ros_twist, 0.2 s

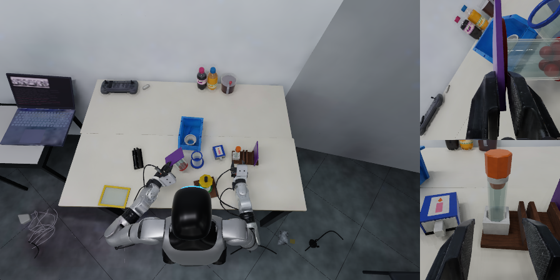R 346 -200 69, 98 2 -22, 2 -100 -1, 45. L 309 124 130, 89 -44 -16, -40 -54 -74, 9. Camera -102 -35 1129, 48 -2 -88, 0 -100 2

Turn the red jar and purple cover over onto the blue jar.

right_twist: {linear: {x: 0.000, y: 0.000, z: 0.000}, angular: {x: 0.00, y: 0.00, z: 0.00}}
right_gripper: {position: 0.046}
left_twist: {linear: {x: -0.008, y: -0.009, z: 0.025}, angular: {x: -0.59, y: 0.37, z: -0.03}}
left_gripper: {position: 0.000}
